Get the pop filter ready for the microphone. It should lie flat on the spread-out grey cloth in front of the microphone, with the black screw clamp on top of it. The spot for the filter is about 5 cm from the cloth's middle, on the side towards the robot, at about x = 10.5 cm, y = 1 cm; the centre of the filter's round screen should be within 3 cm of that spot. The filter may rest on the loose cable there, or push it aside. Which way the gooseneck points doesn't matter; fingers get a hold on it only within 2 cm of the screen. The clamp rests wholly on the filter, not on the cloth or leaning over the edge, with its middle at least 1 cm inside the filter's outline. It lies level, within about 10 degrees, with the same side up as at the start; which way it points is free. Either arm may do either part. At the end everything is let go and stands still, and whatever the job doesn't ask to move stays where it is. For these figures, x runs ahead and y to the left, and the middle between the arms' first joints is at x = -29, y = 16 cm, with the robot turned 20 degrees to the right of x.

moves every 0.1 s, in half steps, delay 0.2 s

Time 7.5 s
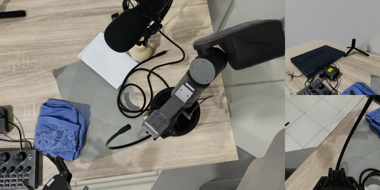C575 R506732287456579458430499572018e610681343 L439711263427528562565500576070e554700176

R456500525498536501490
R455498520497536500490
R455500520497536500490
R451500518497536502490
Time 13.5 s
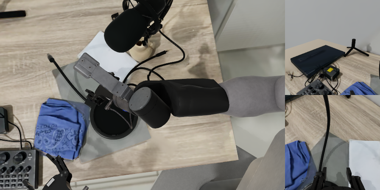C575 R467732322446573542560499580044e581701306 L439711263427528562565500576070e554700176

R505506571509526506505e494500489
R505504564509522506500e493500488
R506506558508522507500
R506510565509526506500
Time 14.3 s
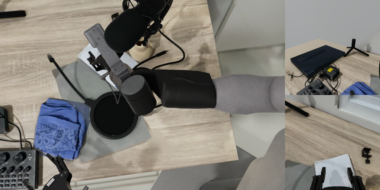C575 R470734349458561568584497555048e577701306 L439711263427528562565500576070e554700176

R501504532506512501500
R502502526506510501505
R502502526504510502505
R503504528504510502500
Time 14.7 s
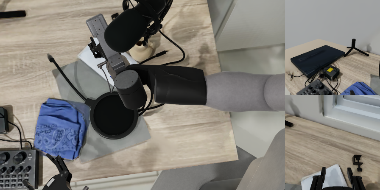C575 R470735358466556575590496544049e573699306 L439711263427528562565500576070e554700176

R502502523506510501500
R501502519504508499500
R501502514503506500500
R501500514
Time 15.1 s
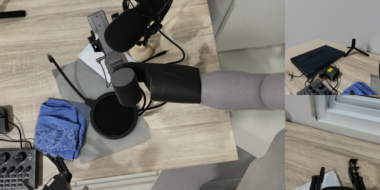C575 R471735363471553579593496537053e571698306 L439711263427528562565500576070e554700176

R501502512503504500500
R501502512503506500500
R501502512
R500500507
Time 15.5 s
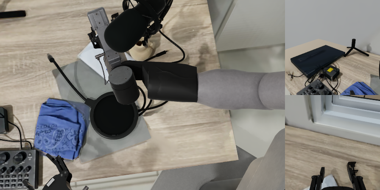C575 R471735366473552581594496534053e569697307 L439711263427528562565500576070e554700176

hold
hold
hold
R520506520503514498500
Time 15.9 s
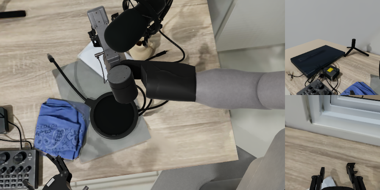C575 R471735367474551582594495533053e568697307 L439711263427528562565500576070e554700176

R536508535506524495500
R526506525505518496500
R517508520503512498500
R517512523502512496500
R517514523502512496500
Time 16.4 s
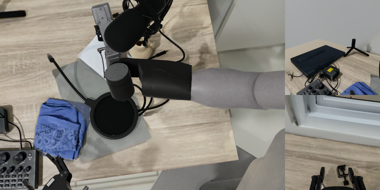C575 R476737372485549586597493522053e566696306 L439711263427528562565500576070e554700176

R511510519503510498500
R508506511502506499500
R503506508
R502508506500502500500
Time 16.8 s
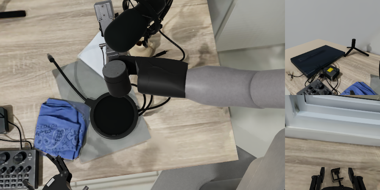C575 R480740377493548588599490514053e563694307 L439711263427528562565500576070e554700176

R502510506
R500510507500502500500
R500510507
R499508506500502500500
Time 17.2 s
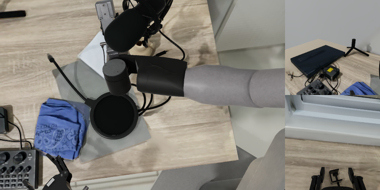C575 R481741378494548588599490512053e562693307 L439711263427528562565500576070e554700176

R500504503
R497502500500500500460
R499500498500500500460
R499500498500500500460
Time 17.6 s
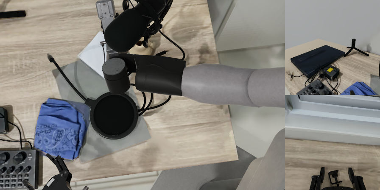C575 R481743379495547588599490511047e561692307 L439711263427528562565500576070e554700176

R499500498500500500477
R499500498500500500478
R498500497500500500478
hold
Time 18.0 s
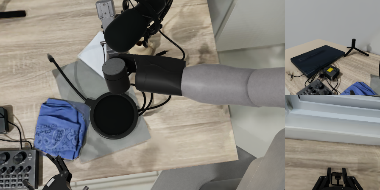C575 R481743380495547588599490511024e561692307 L439711263427528562565500576070e554700176

hold
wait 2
R480484480500490500490
R459468461498480501490
R460470442498474504490
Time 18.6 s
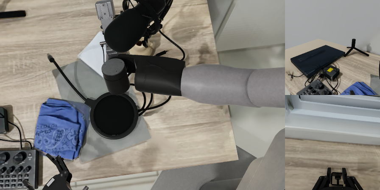C575 R480742379494547588599490512024e561693307 L439711263427528562565500576070e554700176

R472482436499472506490
R488496447500478503490
R490498446498476501490
R487494435498472504490
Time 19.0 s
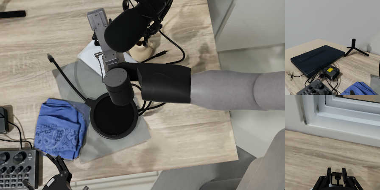C575 R473737368478548585596492529024e567696306 L439711263427528562565500576070e554700176

R492498446498478504490
R495502446497478502490
R490498436497472502490
R494500445498476501490
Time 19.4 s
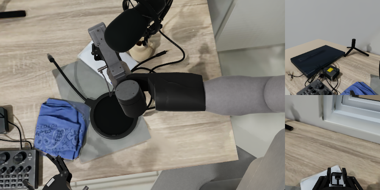C575 R470735357463548580590495544024e575700305 L439711263427528562565500576070e554700176

R498500444498476501490
R497498435497472502490e542512494
R498500444498478501490e534510492
R504502445497480500490
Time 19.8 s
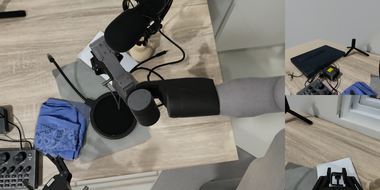C575 R468734345448548571580497560024e582702306 L439711263427528562565500576070e554700176

R503496433498474501490
R505498439498476501490
R512500442498478501490
R516496434498476501490
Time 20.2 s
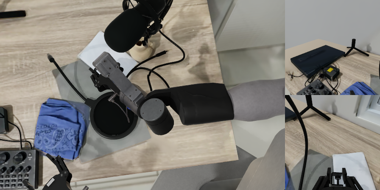C575 R467733332437548561569499572024e589703306 L439711263427528562565500576070e554700176

R517498433499476498490
R521500435500476500490
R524500438500478500490
R526504444502482499490
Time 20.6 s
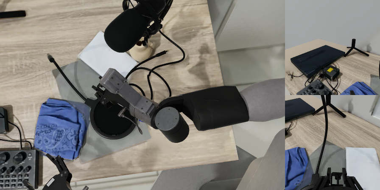C575 R470732320427548549556500583024e596703308 L439711263427528562565500576070e554700176

R518502457502486499490
R514510465499490498490
R509514471500492500490
R508516474500494500490
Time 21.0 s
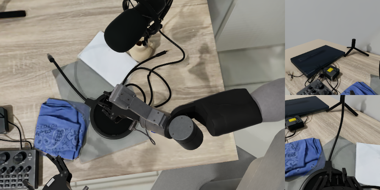C575 R474732310422548541546499589024e601703309 L439711263427528562565500576070e554700176

R507516480
R505512484500496500490
R505510486
R504508492499496498490
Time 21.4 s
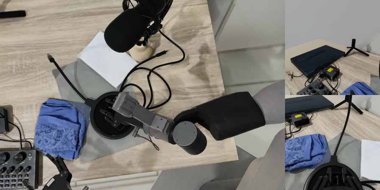C575 R475734306421548539544499590024e602703309 L439711263427528562565500576070e554700176

R504510495
R502512499e506502491
R502514499e506502488
R503512498
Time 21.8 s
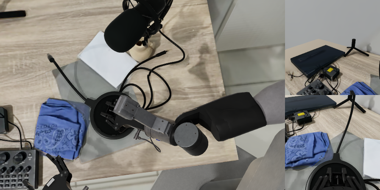C575 R475736304420548537542500591024e603703309 L439711263427528562565500576070e554700176

R502506499
hold
hold
hold
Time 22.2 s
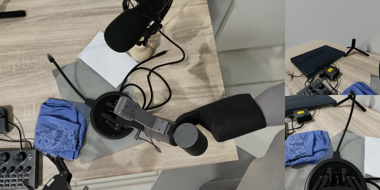C575 R475738304420548536541500591024e604703308 L439711263427528562565500576070e554700176

R502502499500500500520
R502502499500500500520
R502500499500500500517
R500500500
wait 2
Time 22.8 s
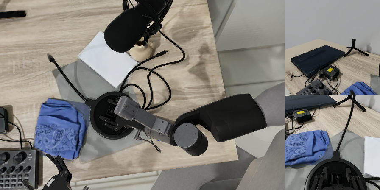C575 R475738304420548536541500591042e604703308 L439711263427528562565500576070e554700176

hold
R515478494
R530456490
R547444493500500500514
R556442496500500500514
R566444501500500500523
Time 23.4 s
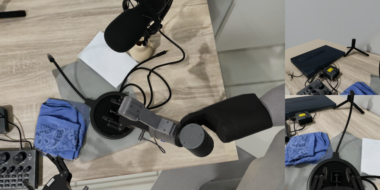C575 R479732303420548537541499591045e607703308 L439711263427528562565500576070e554700176

R568446505500500500516
R542470504499500498510
R516492501e517498493
R504502502e508500491
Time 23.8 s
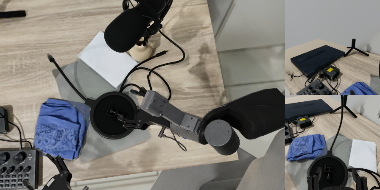C575 R490721303420547537542499591069e616700311 L439711263427528562565500576070e554700176

hold
hold
hold
hold
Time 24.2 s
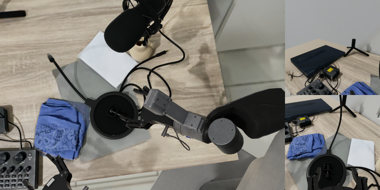C575 R492720304420548537542499591069e618700310 L439711263427528562565500576070e554700176

hold
hold
hold
hold
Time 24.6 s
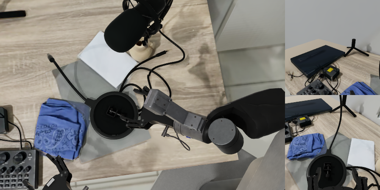C575 R492720304420548537542499591069e618700310 L439711263427528562565500576070e554700176

hold
hold
hold
hold
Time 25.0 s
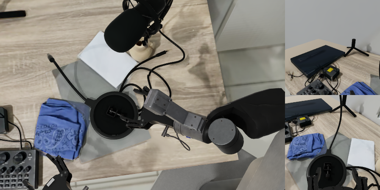C575 R492720304420548537542499591070e618700310 L439711263427528562565500576070e554700176

hold
hold
hold
hold
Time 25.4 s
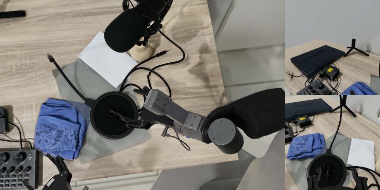C575 R492720304420548537542499591070e618700310 L439711263427528562565500576070e554700176

done
